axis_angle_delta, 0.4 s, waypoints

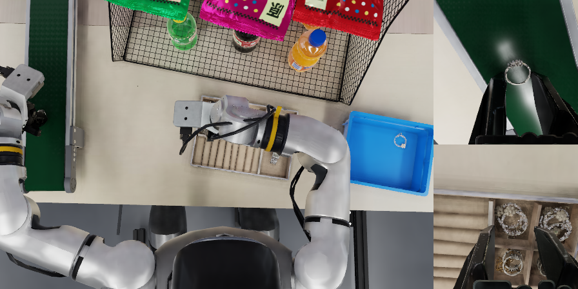R 260 21 37, 1 21 -98, 100 -10 -1, 35. L 270 368 88, 13 -6 -99, -41 -91 1, 22. Camera 142 14 866, 9 -1 -100, 0 -100 0

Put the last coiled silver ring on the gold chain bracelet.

right position: -0.3 -2.9 3.1; rotation: -0.06 -0.31 -0.95 0.5; gripper: 3.5
left position: -0.1 -2.4 2.5; rotation: 0.10 0.09 -0.99 2.8; gripper: 1.1
